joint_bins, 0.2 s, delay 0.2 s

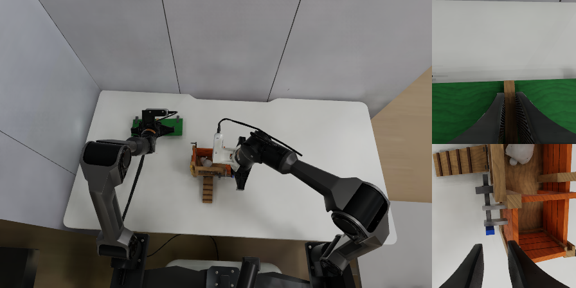R joints 47 101 -76 1 59 -40, 247 -22 169, 6 16 -98, 100 -3 6, 20. L joints -4 120 -52 -16 -24 9, 476 292 41, 74 4 -67, 6 -100 0, 9. Camera -32 36 968, 42 1 -91, 4 -100 1

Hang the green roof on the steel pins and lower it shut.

122 111 130 128 131 128 50 120 123 119 133 151 117 1
